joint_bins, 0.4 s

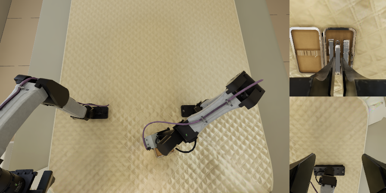R joints -11 85 110 -87 -4 -11, 273 -356 320, 47 -2 -88, 1 -100 2, 87. L joints -53 78 36 -22 9 18, 147 88 37, 14 -45 -88, -96 -29 0, 11. Camera 131 -2 852, -26 0 -97, 2 100 0

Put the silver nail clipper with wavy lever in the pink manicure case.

128 128 128 128 128 128 255 127 128 128 128 128 127 0
